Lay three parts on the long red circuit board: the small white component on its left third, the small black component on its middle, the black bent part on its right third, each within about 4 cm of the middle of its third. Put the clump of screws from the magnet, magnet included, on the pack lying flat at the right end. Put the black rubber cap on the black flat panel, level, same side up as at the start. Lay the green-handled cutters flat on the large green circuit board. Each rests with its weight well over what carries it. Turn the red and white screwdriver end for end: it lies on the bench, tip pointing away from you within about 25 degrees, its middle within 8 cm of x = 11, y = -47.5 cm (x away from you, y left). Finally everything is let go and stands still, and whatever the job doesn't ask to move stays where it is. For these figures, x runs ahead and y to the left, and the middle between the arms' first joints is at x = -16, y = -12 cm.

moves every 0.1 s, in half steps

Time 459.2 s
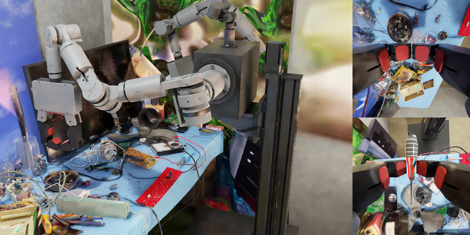C520 R524675748526595483452498412003e546537735 L393669617500600500592500461000e436598581

R509512522505494507498
R509512522502494506498
R506514521502494506498
R508516520505494507498
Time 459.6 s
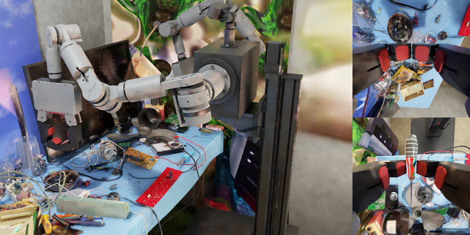C520 R526678753523596487456498410003e548536733 L393669617500600500592500461000e436598581

R508518520505494507498
R508518520503494507498
R506516521503494507498
R507516523505494507498
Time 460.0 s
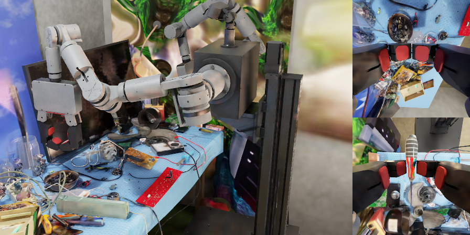C520 R529682757519598490460498408003e551534732 L393669617500600500592500461000e436598581

R507518523505494507498
R507514517502496506498
R505518513
R503522514502500504498
